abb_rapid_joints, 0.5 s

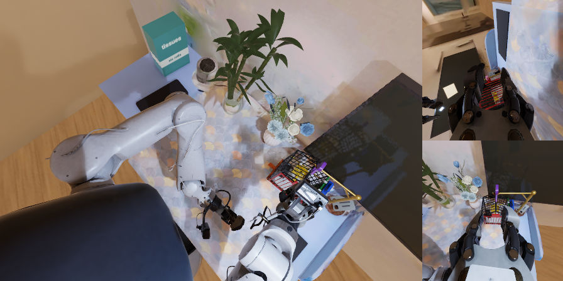R joints -53 -85 67 -122 -78 9 76, 514 -45 403, 85 39 -35, 41 -91 -1, 40. L joints -5 -78 60 -108 115 35 -47, 327 -62 132, 46 -83 -32, 0 37 -93, 32. Camera 230 -11 1020, 15 33 -93, 91 -41 0
T_ROB_R: MoveAbsJ [-53.5,-84.7,66.6,-122.1,-77.6,9.0,75.7], vmax, fine, tool0;
T_ROB_R: g_MoveTo 39.6;
T_ROB_L: MoveAbsJ [-5.4,-77.9,59.9,-108.3,115.3,34.9,-47.0], vmax, fine, tool0;
T_ROB_L: g_MoveTo 32.2;

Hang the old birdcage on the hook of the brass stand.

T_ROB_R: MoveAbsJ [-53.2,-83.6,66.1,-122.3,-76.9,10.1,75.6], vmax, fine, tool0;
T_ROB_R: g_MoveTo 39.7;
T_ROB_L: g_MoveTo 32.4;
